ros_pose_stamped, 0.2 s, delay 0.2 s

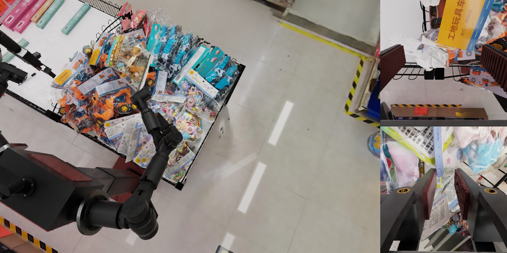R 410 -294 175, -13 -68 -73, 49 -68 55, 23. L 367 472 425, -2 1 -100, 1 -100 -1, 86. Camera 247 -508 1485, 21 12 -97, 47 -88 -1
right_pose: {position: {x: 0.4102, y: -0.2944, z: 0.1754}, orientation: {x: 0.904, y: 0.212, z: -0.151, w: 0.338}}
right_gripper: {position: 0.0228}
left_pose: {position: {x: 0.3669, y: 0.4723, z: 0.4252}, orientation: {x: -1.000, y: -0.005, z: 0.010, w: 0.007}}
left_gripper: {position: 0.0856}

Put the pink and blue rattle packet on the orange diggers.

right_pose: {position: {x: 0.4082, y: -0.2987, z: 0.1700}, orientation: {x: 0.904, y: 0.215, z: -0.149, w: 0.338}}
right_gripper: {position: 0.0122}
left_pose: {position: {x: 0.3669, y: 0.4743, z: 0.4263}, orientation: {x: -1.000, y: -0.005, z: 0.010, w: 0.008}}
